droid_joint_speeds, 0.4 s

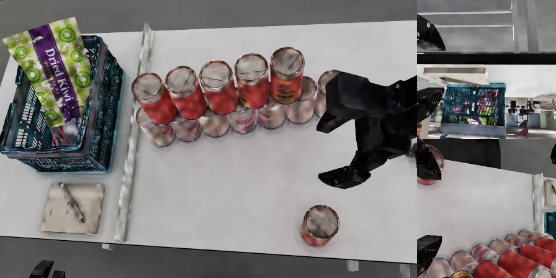R joints 53 -113 -19 -102 -46 -4 41, 379 -295 215, 2 53 -85, 100 -5 -1, 79. L joints 43 35 -29 -94 126 -24 -44, 183 289 32, 95 -4 -31, 31 -2 95, 54. Camera 145 -206 866, 38 16 -91, 3 -99 -16

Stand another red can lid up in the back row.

[0.18, -0.26, -0.22, 0.32, -0.24, -0.07, 0.12, 0.15, 0.00, 0.00, 0.00, 0.00, 0.00, 0.00, 0.00, 0.45]
